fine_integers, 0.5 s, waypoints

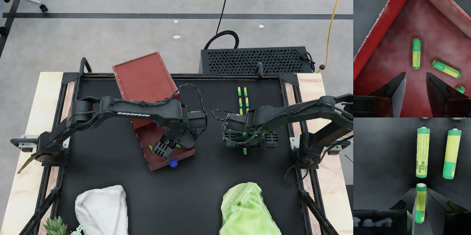R 47 -255 15, 0 2 -100, 0 -100 -2, 9. L 57 20 59, 5 1 -100, -86 50 -4, 21. Camera -309 -5 1037, 42 1 -91, 1 -100 -1
4706,-25508,1537,-31203,-38,-11,929,5699,1969,5879,-15472,26818,-268,2121

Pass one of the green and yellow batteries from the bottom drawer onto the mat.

4678,-25561,1241,-31231,-48,0,2248,5630,1958,5626,-15449,26836,-321,2101
